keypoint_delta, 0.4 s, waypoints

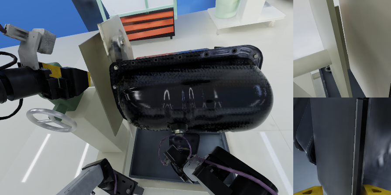R 46 792 211, 10 85 52, 14 -53 84, 29. L -235 189 265, 34 54 77, 91 1 -41, 94. Camera 1031, -16 76 63, 98 20 0

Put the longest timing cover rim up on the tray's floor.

R503504506499496505499500497 L500500500
